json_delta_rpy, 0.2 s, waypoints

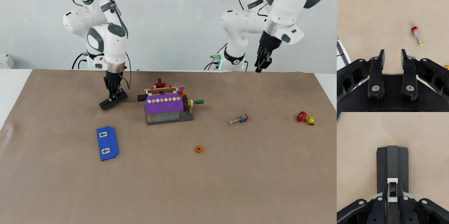R 369 -271 36, 17 -20 -97, -76 -65 0, 16. L 385 368 253, 0 0 -100, 98 -18 0, 33. Camera 1073 -34 853, -60 3 -80, 2 100 3

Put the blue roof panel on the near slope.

{"right": {"position": {"x": 0.2, "y": -0.2, "z": 0.9}, "rotation": {"roll": 0.0, "pitch": 0.0, "yaw": -0.3}, "grip": 0.35}, "left": {"position": {"x": 0.1, "y": -0.1, "z": 0.0}}}
